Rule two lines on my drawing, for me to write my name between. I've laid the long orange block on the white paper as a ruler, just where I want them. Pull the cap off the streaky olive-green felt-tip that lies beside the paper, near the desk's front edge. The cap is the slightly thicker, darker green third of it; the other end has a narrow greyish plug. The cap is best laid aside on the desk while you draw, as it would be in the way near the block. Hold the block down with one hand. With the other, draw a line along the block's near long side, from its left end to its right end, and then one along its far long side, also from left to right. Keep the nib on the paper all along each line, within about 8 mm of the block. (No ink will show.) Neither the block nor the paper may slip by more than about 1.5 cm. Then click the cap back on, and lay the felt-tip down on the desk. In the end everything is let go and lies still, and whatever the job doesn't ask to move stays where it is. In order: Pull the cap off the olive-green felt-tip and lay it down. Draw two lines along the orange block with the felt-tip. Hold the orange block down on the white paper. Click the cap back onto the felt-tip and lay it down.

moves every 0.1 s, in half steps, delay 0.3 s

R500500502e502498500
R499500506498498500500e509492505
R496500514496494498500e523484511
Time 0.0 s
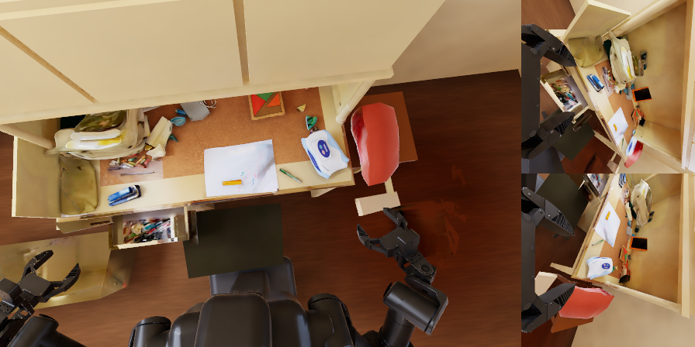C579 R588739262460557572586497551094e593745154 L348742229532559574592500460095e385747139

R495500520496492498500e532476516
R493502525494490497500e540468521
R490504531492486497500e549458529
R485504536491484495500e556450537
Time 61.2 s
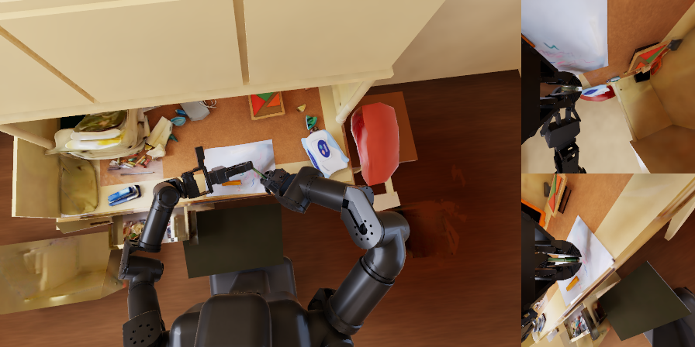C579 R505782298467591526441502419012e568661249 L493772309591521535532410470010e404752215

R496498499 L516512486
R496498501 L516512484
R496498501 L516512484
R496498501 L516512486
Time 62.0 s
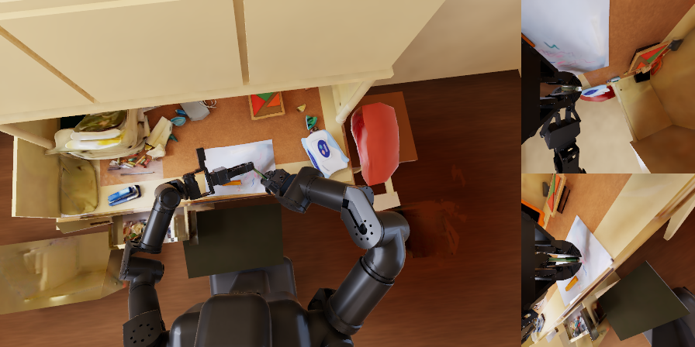C579 R506783297468591526441502419012e568661249 L494773309591521536532410470010e404752214

R494496503 L514510486
R494496503 L514510486
R494496503 L514508486
R494496503 L514508486
R494496503 L514510486
R494496503 L514510486
R494496503 L514508486
R494494503 L514508486
R494494503 L514510486
R494496503 L505504493498504502540
R494496503 L496498499498504502540
L489494507500502500535
R510506497 L491492509500500500517
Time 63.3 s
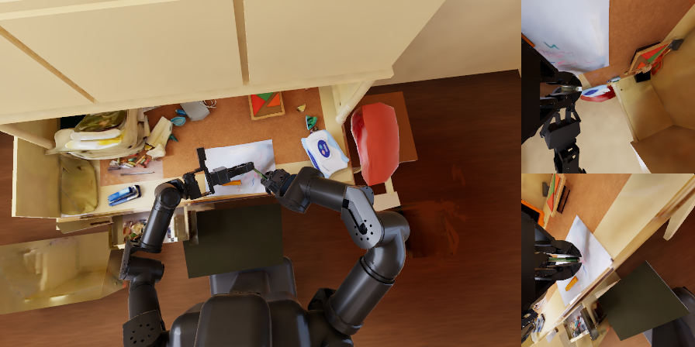C579 R505782297467591526441502419012e568661249 L494773308591522534533410470014e404752214

R510504497 L496498503500500500506
R508504497 L487494504
R506504497 L477490507
R507506495 L470488510
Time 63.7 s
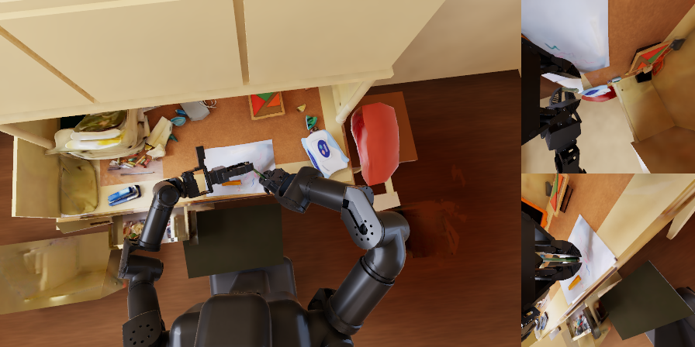C579 R504782298466590527441502419012e568661249 L493773309592522533533410470049e403751216

R507504495 L472484511
R507504495 L474484511
R505504495 L472486511
R504504497 L473486509
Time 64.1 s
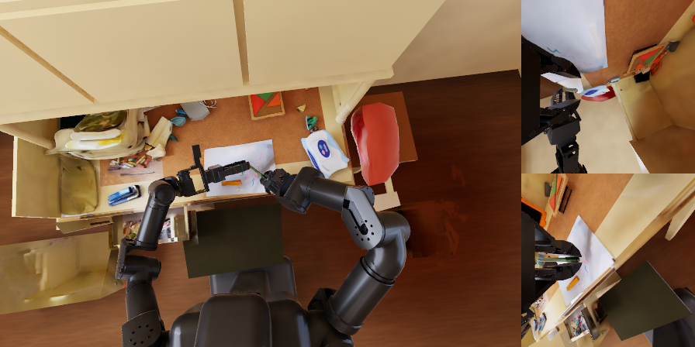C579 R506782297467591526441502419012e569661249 L488771310592522533532410470049e402749216

R504502497 L477488507
R514504498496500498490 L479482503
R525506497495500495490 L480480499
R532506502495500491490 L478476499
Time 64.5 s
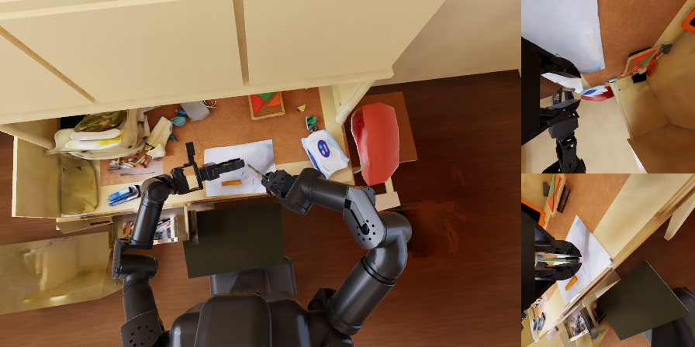C579 R506783296467591526441502419012e570661249 L483769312592522534533410470049e399747217

R532506500495500491490 L480476499
R530504502495500491490 L480476499
R530506500493500491490 L478476499
R530506502493498491490 L478474497
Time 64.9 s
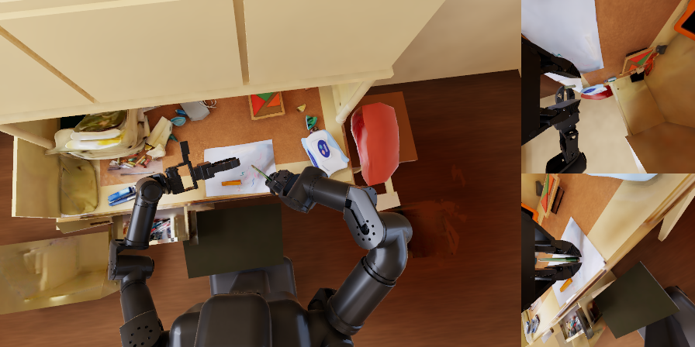C579 R512784296471593523442501419012e569661249 L479765312592522534532410470049e397746217

R528504502495498493490 L480476497
R528504502495500493490 L490486499
R530506500495500491490 L496494501
R530506500495498491490
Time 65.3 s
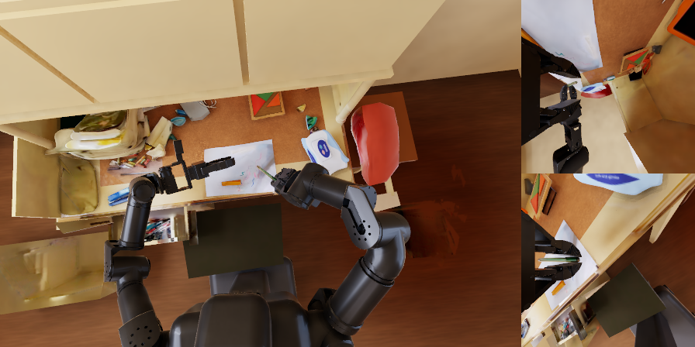C579 R518785296476595518443501418012e568660249 L475760311592522534532410470049e395744216

R530506500493498491490
R530506502493500491490
R530506502495500491490
R533508498495500491490
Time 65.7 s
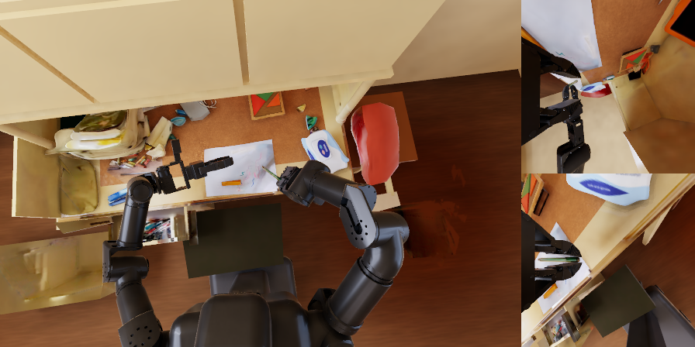C579 R523787295481597513443501418012e566660249 L475760311592522534532410470049e394744216

R529508498495498491490
R529508498493498491490
R531508498493500491490
R530508500495500491490
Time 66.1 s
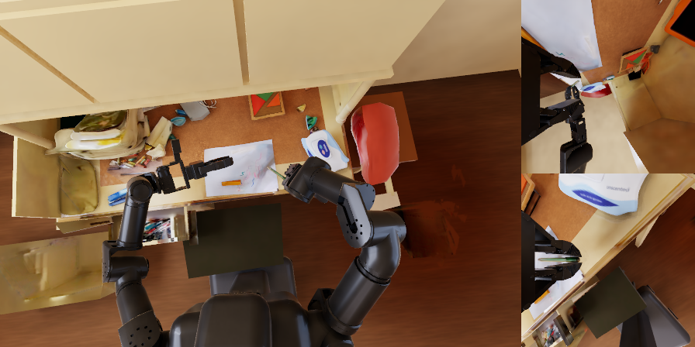C579 R529787295487599510444501417012e564660250 L475760311592522534532410470049e394744216

R529508498495498493490
R527508497493498493490
R527508497495500493490
R520506499497500494490
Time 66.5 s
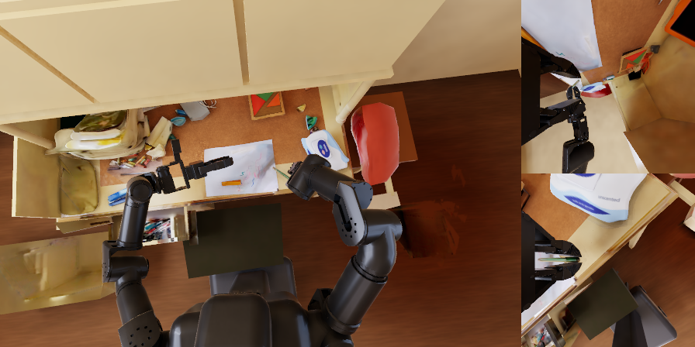C579 R535789295492600506445501417012e563660251 L475760311592522534532410470049e394744217

R518506498497500494490
R516508500497500496490
R516508498497500496490
R514508498
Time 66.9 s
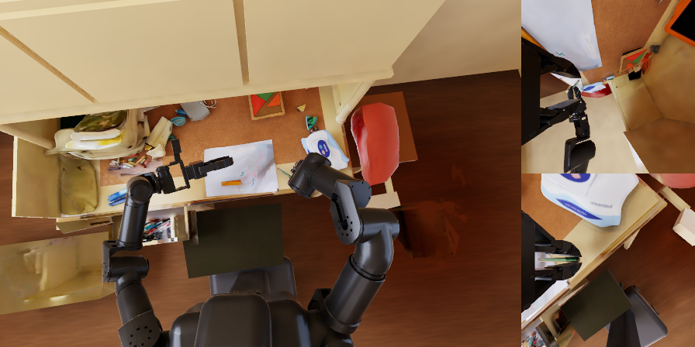C579 R539790295497600503445501416012e561661251 L475760311592522534532410470049e394744217

R508510497496500498490e507512505
R506512497
R502512498
R502510500
